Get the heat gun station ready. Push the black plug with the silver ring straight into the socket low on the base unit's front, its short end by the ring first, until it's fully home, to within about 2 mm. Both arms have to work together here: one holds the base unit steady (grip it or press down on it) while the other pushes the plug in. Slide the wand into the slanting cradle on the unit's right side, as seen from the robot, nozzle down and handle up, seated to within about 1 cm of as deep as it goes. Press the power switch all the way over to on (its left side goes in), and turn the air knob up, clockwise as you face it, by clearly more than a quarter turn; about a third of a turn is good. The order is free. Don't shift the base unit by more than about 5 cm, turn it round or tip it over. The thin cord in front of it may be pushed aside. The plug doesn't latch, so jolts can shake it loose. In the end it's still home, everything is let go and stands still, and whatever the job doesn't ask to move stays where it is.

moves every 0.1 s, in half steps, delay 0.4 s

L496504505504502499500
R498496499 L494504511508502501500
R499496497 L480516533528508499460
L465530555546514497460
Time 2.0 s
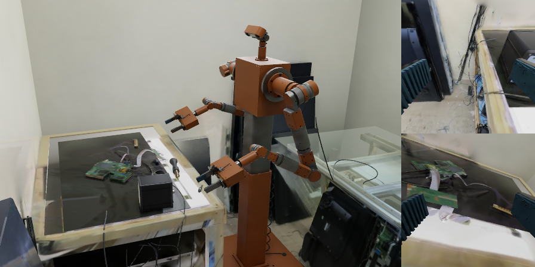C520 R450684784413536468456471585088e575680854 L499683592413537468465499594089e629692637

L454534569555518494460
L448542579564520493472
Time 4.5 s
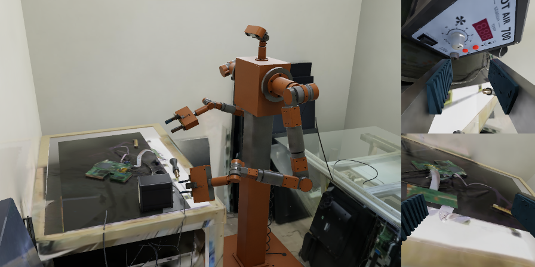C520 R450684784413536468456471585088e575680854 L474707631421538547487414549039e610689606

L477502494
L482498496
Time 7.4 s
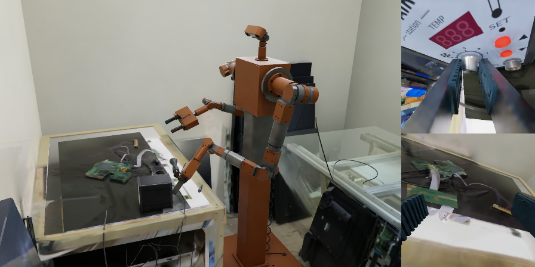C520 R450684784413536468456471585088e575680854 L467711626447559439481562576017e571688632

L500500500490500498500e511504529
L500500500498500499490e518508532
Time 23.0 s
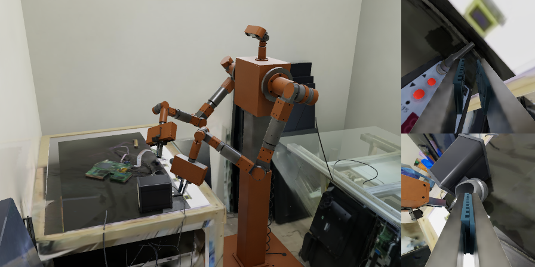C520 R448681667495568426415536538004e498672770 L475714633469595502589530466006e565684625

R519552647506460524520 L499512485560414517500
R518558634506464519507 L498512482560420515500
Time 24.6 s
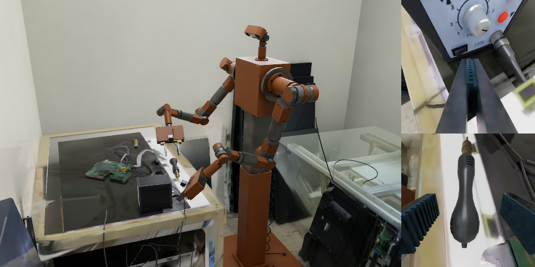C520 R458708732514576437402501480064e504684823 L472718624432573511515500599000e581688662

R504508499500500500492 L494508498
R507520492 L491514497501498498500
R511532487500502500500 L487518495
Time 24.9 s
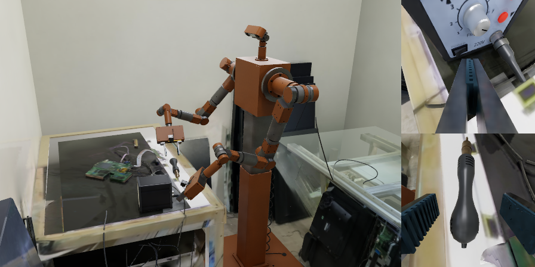C520 R458708732514576437402501480064e504684823 L472718624432573511515500599000e581688662

R511540481 L486514497e502506475
R511542476 L489508496e503508474
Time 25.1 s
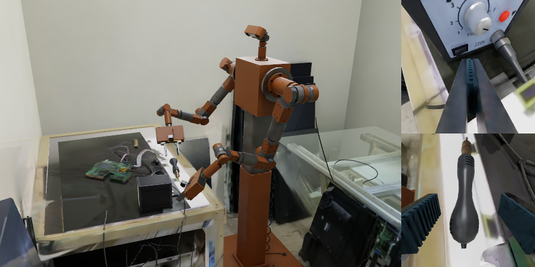C520 R458708731513576437402500480060e504684823 L472719623432573511515500599000e581688662

R510538472 L491504495
R508536471 L492502497
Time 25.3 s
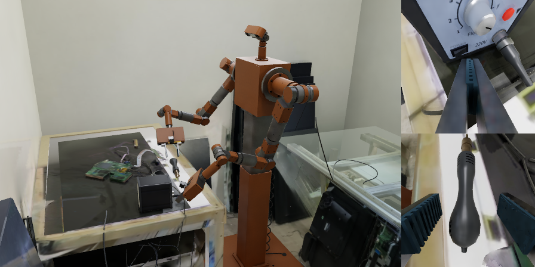C520 R459711731513576437402500480058e505685823 L471720623432573511515499599000e581689661

R506526479500502500460 L490500498
R505514487501502498460 L490500498
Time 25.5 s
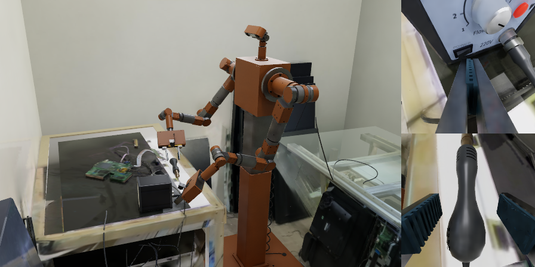C520 R460716728512576437402500481058e508686822 L469722622433573510515500599000e581689659

R502504494500500500460 L494500498
R501500498500500500465 L496500499
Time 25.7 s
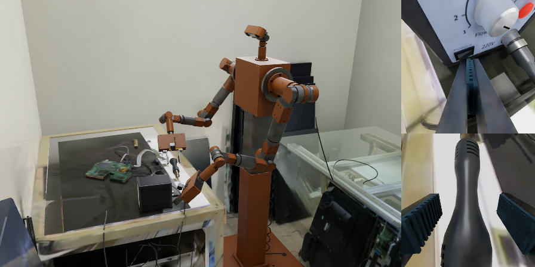C520 R461719725512576437402500481058e509687820 L468722622433573510515500599000e580689658

R500500500500500500472
R500500500500500500472
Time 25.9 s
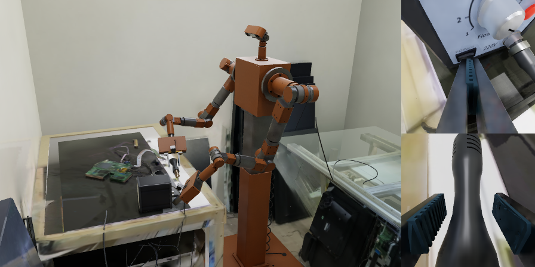C520 R461722723512576437402500481042e510687819 L468722622433573510515500599000e580689657

R500500500500500500472
hold
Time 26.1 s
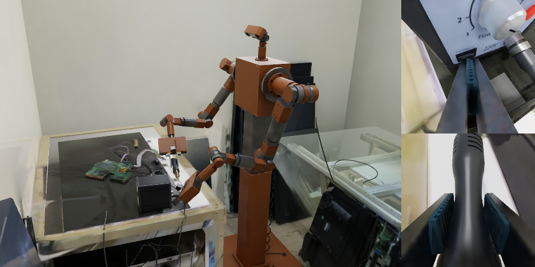C520 R462722723513576437402501481029e510687819 L467722622433573510515500599000e579689657

R500496500 L506496502
R500492500 L510494502
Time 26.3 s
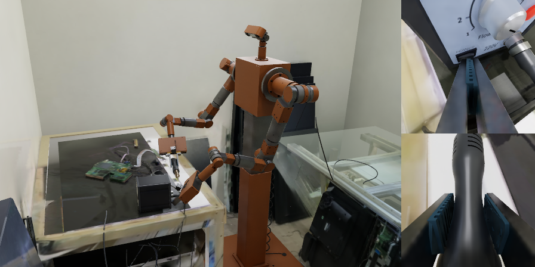C520 R462722723513576437402501481029e510687819 L467722622433573510515500599000e579689657

R501472498 L526486503501500504500
R501452496501502498490 L544478507501502509500
R500426487501510492490 L550476509501502509540
R504404478500516487490 L554476509501500509540
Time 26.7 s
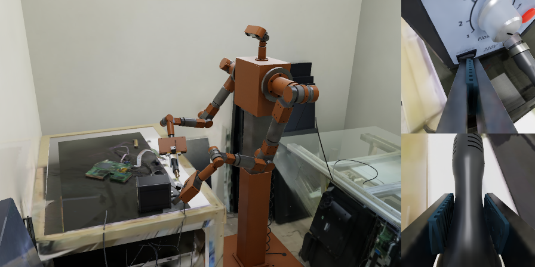C520 R462722723512577437402501481029e510687819 L467721622432573510514500599000e580689657

R507392458500528481490 L552476508501500509540e561510507
R511390446501536473490 L550478509501500509540e561508503
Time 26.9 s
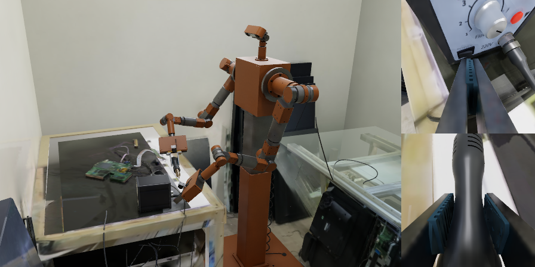C520 R463719723513577438402502481029e509687818 L471719622430571510514499599000e583690658

R517390434500544464490 L533486508501502504532
R519392424500552458490 L519494505499502502520
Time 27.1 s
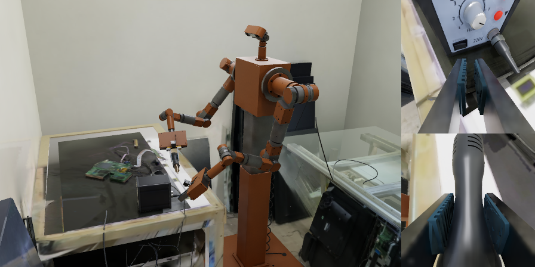C520 R463708721513577438401507488029e505686814 L477716623427568511515500599020e590691660

R523386413499556455490 L508496501499500502508
R524386411502560454490
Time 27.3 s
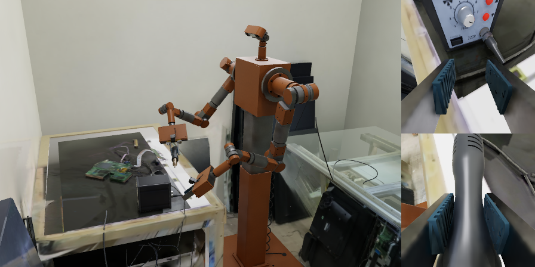C520 R464700718513577437401515499029e503684809 L481714624426566512515500599039e594691661

R524396411502558454490
R525412413500558453490
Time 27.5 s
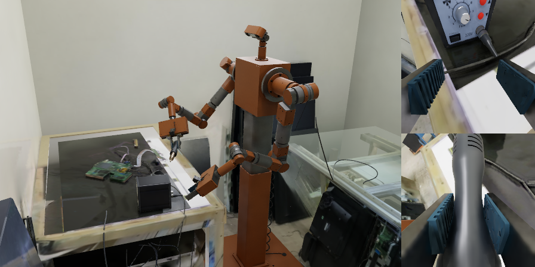C520 R465688711512576436406530518030e500682799 L484712625425565512515500599061e598692661

R530438411500558453490
R527458412502558454490
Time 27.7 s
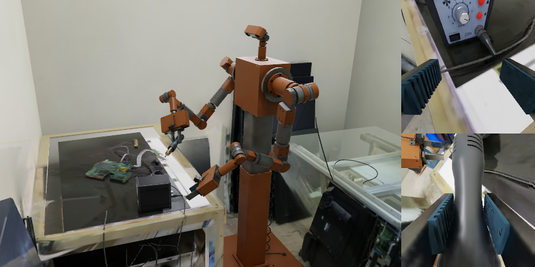C520 R468677702510575434419545539030e499679787 L485712625425565512515500599065e599692661

R527478414502558452490
R529490413501558451490
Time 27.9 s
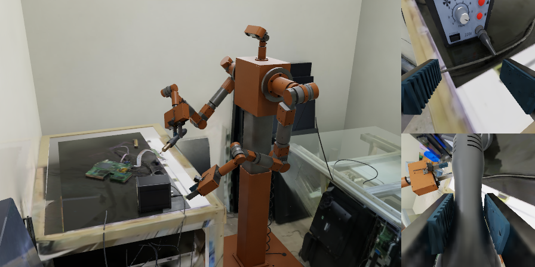C520 R470667693508574433440557556030e500675774 L485712625425565512515500599065e599692661

R530496415500556453490
R528498421501552456490
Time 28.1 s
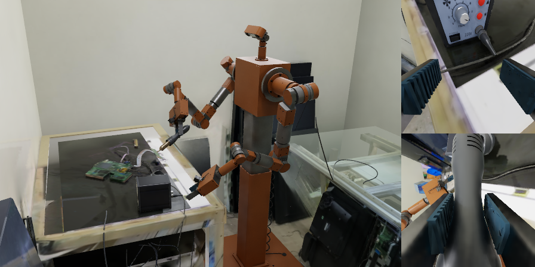C520 R472661683505573432465565567030e503671763 L485712625425565512515500599065e599692661

R522500432501544462490
R515502440501538468490e515482476
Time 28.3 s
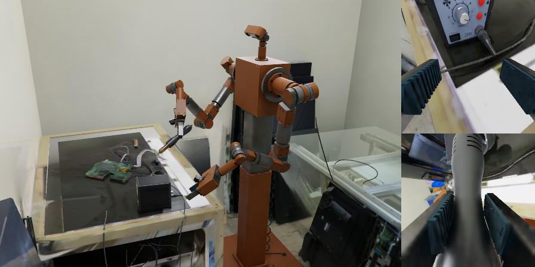C520 R474660675502573432494568573030e509668754 L485712625425565512515500599065e599692661

R507510458502526477490e491492495
R495516473501516485490
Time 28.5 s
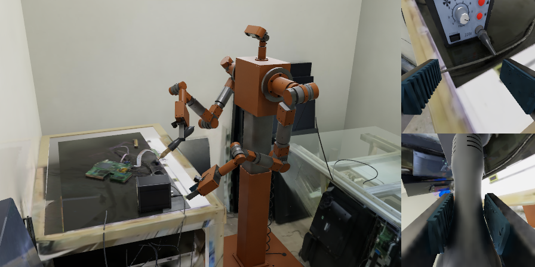C520 R477660666500574432521566572030e516665747 L485712625425565512515500599065e599692661

R487520483501510492490
R483522489
